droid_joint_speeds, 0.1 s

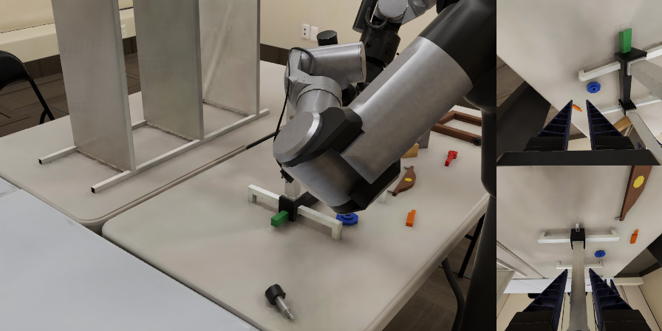R joints -79 -68 88 -94 -119 44 27, 382 -124 145, 1 45 -89, -100 0 -1, 43. L joints -33 41 -36 -121 59 96 -42, 256 83 108, -5 -22 -97, 94 -35 3, 29. Camera -206 912 640, 58 -68 -45, -76 -65 0

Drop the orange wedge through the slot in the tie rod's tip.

[0.00, 0.00, 0.00, 0.00, 0.00, 0.00, 0.00, 0.58, -0.57, -0.21, -0.75, 0.17, 0.14, -0.15, 0.92, 0.71]
